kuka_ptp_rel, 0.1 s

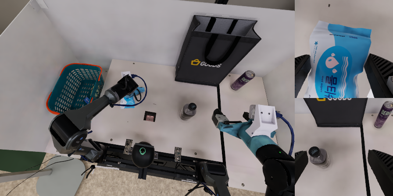R joints 1 41 -66 1 71 1, 204 -276 463, 76 4 -65, 4 -100 -2, 94. L joints -33 93 -70 19 66 -57, 316 177 257, 27 18 -95, 33 -94 -9, 80. Camera 1 15 947, 41 7 -91, 16 -99 0

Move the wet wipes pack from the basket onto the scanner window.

L: PTP_REL {A1 -1.81, A2 0.16, A3 -0.08, A4 0.09, A5 0.00, A6 -1.78}
L: GRIP(40.3)
